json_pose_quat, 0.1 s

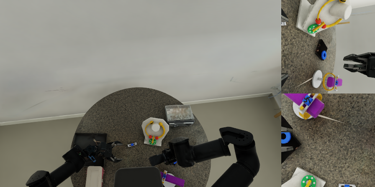R 266 -173 169, 2 11 -99, 95 30 6, 27. L 329 86 114, 0 -94 -34, -100 0 0, 87. Camera 48 -6 1388, 48 -3 -88, -4 -100 1
{"right": {"position": [0.266, -0.173, 0.169], "rotation": [0.024, -0.591, -0.804, -0.053], "gripper": 0.027}, "left": {"position": [0.329, 0.086, 0.114], "rotation": [0.406, 0.579, -0.578, 0.406], "gripper": 0.087}}

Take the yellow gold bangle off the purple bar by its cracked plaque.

{"right": {"position": [0.255, -0.176, 0.170], "rotation": [0.053, -0.524, -0.849, -0.040], "gripper": 0.028}, "left": {"rotation": [0.407, 0.580, -0.578, 0.406]}}
